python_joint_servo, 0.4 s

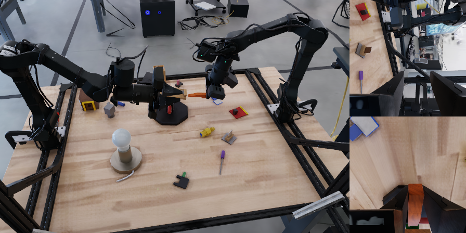R joints -18 89 61 -47 -3 171, 99 -157 103, 5 26 -96, -98 18 -1, 16. L joints -7 89 47 32 -5 -82, -48 -8 231, -4 -98 -17, -16 -16 97, 30. Camera -659 95 726, 72 -11 -69, -15 -99 0
right.servo_j([-0.321, 1.557, 1.070, -0.829, -0.045, 2.986])
right.gripper.move(0.016)
left.servo_j([-0.123, 1.545, 0.817, 0.564, -0.092, -1.429])
left.gripper.move(0.030)

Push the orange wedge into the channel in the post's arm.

right.servo_j([-0.315, 1.574, 1.088, -0.829, -0.043, 2.991])
right.gripper.move(0.000)
left.gripper.move(0.031)
